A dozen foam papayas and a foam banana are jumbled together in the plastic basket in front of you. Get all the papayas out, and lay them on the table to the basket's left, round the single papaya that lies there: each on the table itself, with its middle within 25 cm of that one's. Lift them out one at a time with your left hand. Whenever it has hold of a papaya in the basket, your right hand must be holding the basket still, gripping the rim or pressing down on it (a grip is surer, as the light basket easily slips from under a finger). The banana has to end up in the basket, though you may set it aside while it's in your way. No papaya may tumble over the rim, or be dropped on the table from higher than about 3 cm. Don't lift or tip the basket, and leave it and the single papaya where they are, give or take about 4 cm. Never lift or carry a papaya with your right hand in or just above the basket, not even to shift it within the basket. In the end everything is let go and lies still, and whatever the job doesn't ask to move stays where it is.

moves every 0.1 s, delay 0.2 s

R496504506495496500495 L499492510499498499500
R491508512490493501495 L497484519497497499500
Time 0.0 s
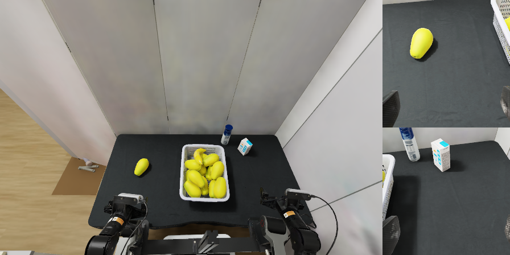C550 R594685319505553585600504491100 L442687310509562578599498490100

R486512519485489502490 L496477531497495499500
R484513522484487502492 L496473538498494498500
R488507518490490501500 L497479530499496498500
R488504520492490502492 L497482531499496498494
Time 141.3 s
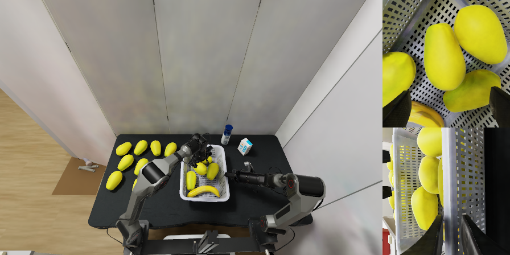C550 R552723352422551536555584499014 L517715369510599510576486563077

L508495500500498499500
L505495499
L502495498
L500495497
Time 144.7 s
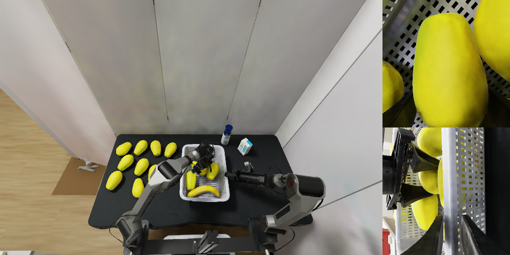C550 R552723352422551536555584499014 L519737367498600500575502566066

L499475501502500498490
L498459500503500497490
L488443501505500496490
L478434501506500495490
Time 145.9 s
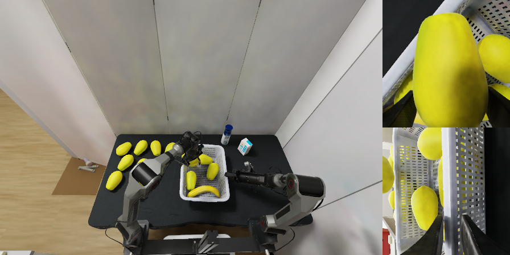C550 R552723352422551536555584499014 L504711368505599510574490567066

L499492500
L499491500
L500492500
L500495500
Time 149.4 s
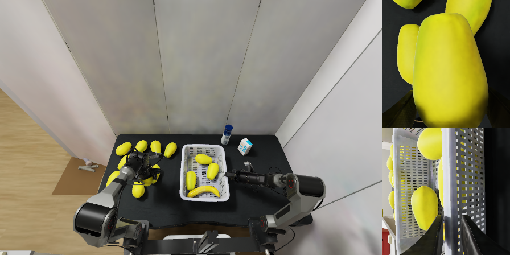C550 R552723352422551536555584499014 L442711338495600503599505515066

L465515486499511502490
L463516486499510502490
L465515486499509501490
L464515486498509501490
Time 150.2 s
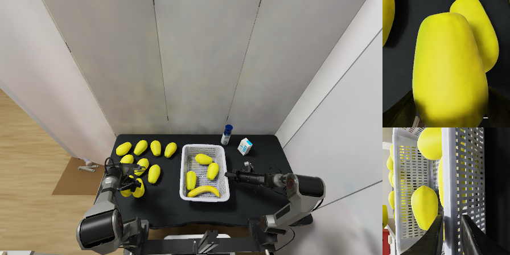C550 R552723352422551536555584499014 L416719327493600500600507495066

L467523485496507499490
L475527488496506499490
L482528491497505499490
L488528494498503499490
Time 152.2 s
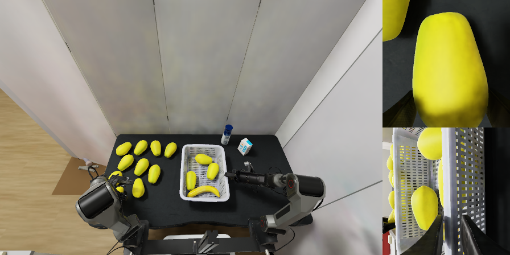C550 R552723352422551536555584499014 L402737320495600496599505485066

hold
hold
hold
hold
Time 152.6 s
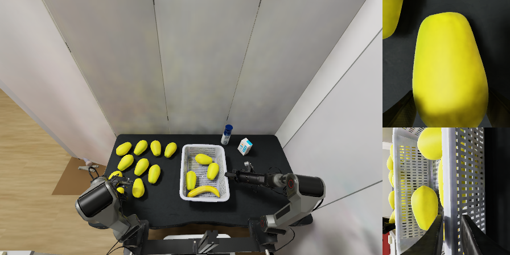C550 R552723352422551536555584499014 L402737320495600496599504485066

L500500500499500500515
L500500500499500500515
L500491500500500500511
L502482501
L508465504
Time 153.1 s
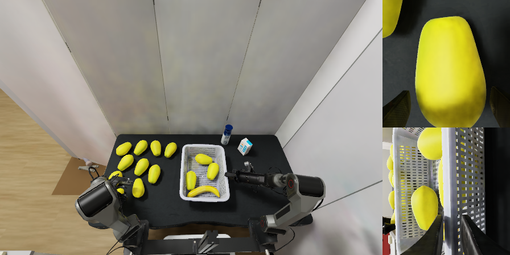C550 R552723352422551536555584499014 L402738320495600495599504485079

L515452506501500500500
L530447511503501499500
L543447513505500498500
L553451515506501496500
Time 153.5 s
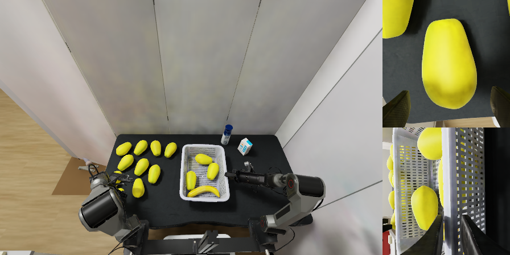C550 R552723352422551536555584499014 L405725322493600497598507483079

L556454516506501495500
L552463514504502494500
L546469512502502494500
L531480507501501496500
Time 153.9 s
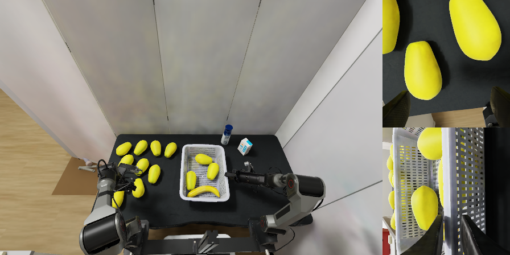C550 R552723352422551536555584499014 L421711328495600503598505480079

L531485507500503495500
L535486509499505495500
L542485512499507494500
L544491512497508494500
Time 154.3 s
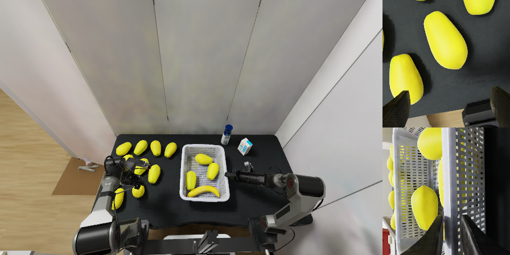C550 R552723352422551536555584499014 L433705333500600504597501475079

L545496512496509493500
L545499512496509494500
L546500512496508494500
L546501512496508494500
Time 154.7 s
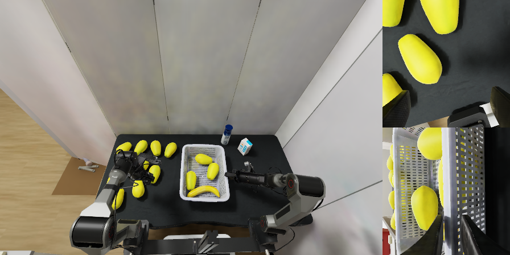C550 R552723352422551536555584499014 L445704337505600501594495466079

L546501513497507494500
L546501514497506494500
L546501514498505494500
L546501515498504494500
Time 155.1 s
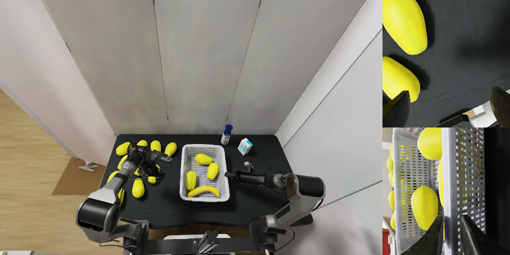C550 R552723352422551536555584499014 L460706342510599495590489457079

L547501515499503494500
L547501516499503494500
L547501516499502494500
L547501515500501493500
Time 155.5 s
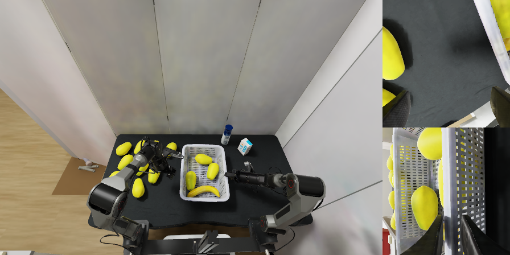C550 R552723352422551536555584499014 L472707346514599492587484454079

L547500515500501493500
L547500515500500493500
L548500515500500493500
L548500515500499493500
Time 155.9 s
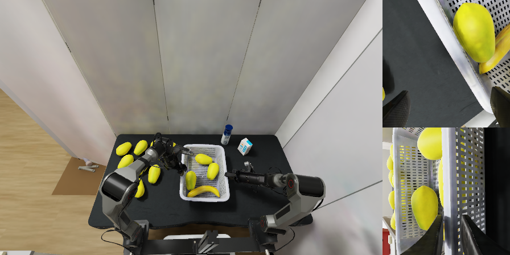C550 R552723352422551536555584499014 L486709351519598491585479452079

L548500514500499493500
L548500514500499492500
L548499514501498492500
L548499514501498492500
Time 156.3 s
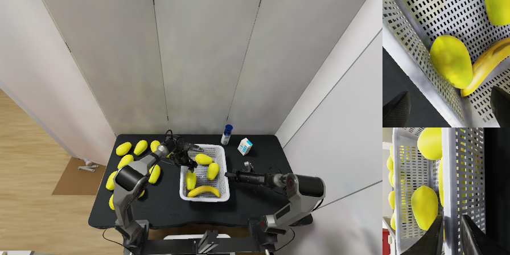C550 R552723352422551536555584499014 L500711357524597490584474453079

L544498513501498492500
L539498511500498492500
L534497509500498493500
L529496508501498494500
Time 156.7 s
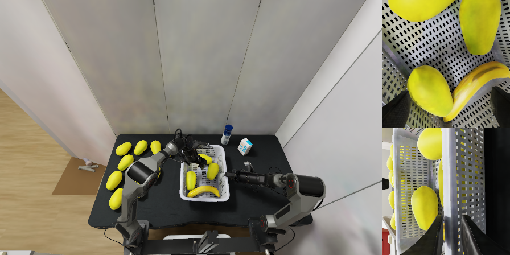C550 R552723352422551536555584499014 L513713361530595491584469454079

L525496506501499495500
L521495505501499495500
L515494503500499496500
L514494502500499496500
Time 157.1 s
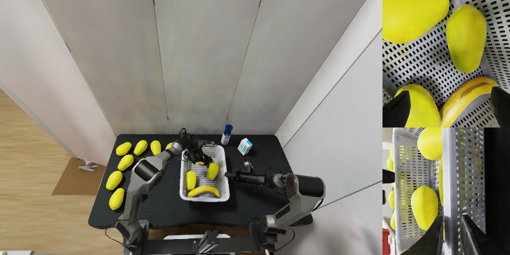C550 R552723352422551536555584499014 L519714364533594492583467456079

L514494502501500496500
L515494502501500496500
L515494502501500496500
L515494503501499496500
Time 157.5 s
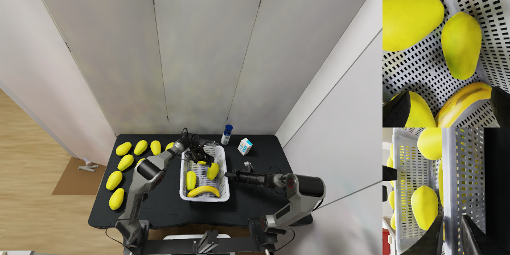C550 R552723352422551536555584499014 L522715365535593492583465456079

L512494502501499496500
L510494501500500497500
L508493500500500497500
L507493499
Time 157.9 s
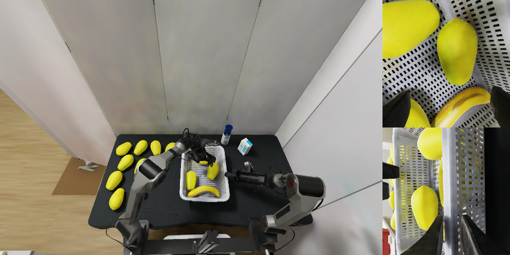C550 R552723352422551536555584499014 L524715366536593493583465457079

L505494498
L505494498
L505494499
L504495499
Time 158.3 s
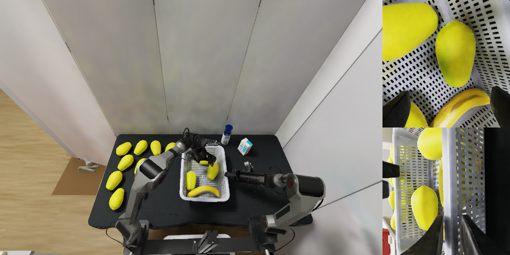C550 R552723352422551536555584499014 L525715366537593492582463457079

L502496500
hold
hold
hold
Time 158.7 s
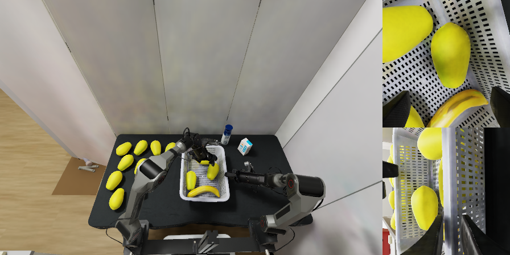C550 R552723352422551536555584499014 L526714366538592493582462457079

hold
L504510498
L509521497498500500500
L515533496497499501500
L518544496496498501500
L519546496496498501500
L518544497497498500500
L518542497
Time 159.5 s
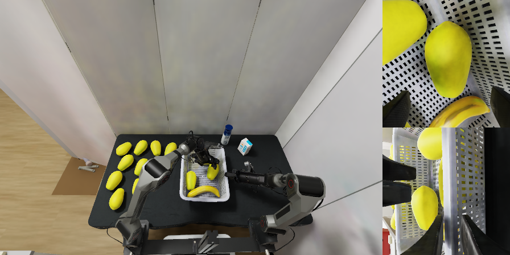C550 R552723352422551536555584499014 L531725364537592489582462458079

L515533499
L513526500
L508516501
L504509502
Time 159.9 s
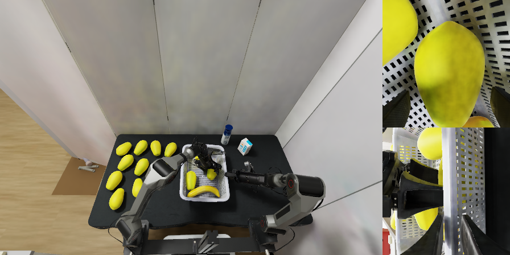C550 R552723352422551536555584499014 L536737362537592487583461461079

L502504503502500499466
L502503503502500499466
L501503503501500500480
L501503502501500500483
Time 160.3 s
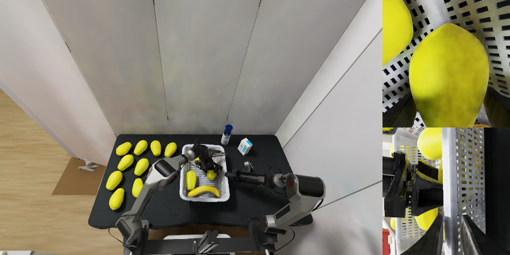C550 R552723352422551536555584499014 L536738362538592488583461461063

L501503501501500500483
L501503501501500500483
L497495502
L494486503
L486471505
L477455506
L461446506
L448445505499501502490
